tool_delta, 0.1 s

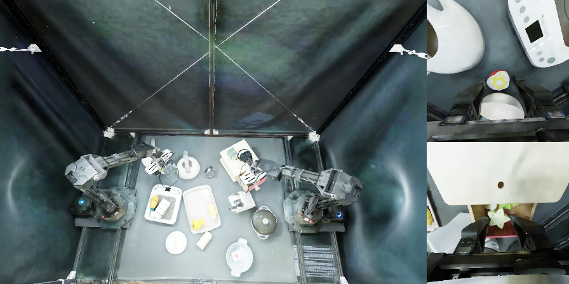R 209 1165 354, -2 100 3, 86 0 51, 44. L -251 1211 426, 12 99 -12, -66 -1 -75, 60. Camera 1237, 1 90 44, 100 -1 0

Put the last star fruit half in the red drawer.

R500500500500500500456 L500500500500500500501
